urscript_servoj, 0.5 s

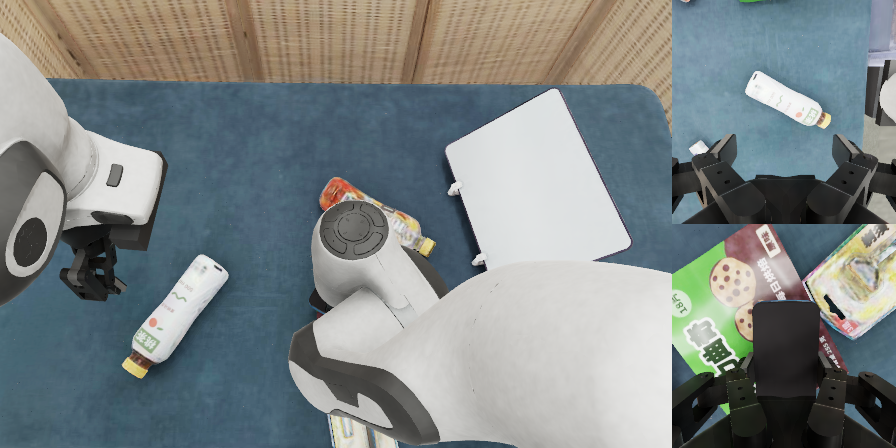R joints 3 6 31 -154 -8 159 112, 335 -11 76, 0 1 -100, -90 44 0, 50. L joints 1 -40 -1 -154 0 113 45, 326 251 305, -2 2 -100, -100 0 2, 85. Camera 147 -8 863, 38 3 -92, 8 -100 1
servoj([0.0475, 0.1007, 0.5454, -2.6907, -0.1356, 2.7749, 1.9571]) # right
rq_move(105) # right
servoj([0.0129, -0.6956, -0.0157, -2.6927, 0.0042, 1.9704, 0.7832]) # left
rq_move(0) # left

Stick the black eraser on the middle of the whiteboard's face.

servoj([0.0418, 0.0009, 0.5752, -2.6974, 0.0026, 2.6977, 1.8487]) # right
rq_move(226) # right
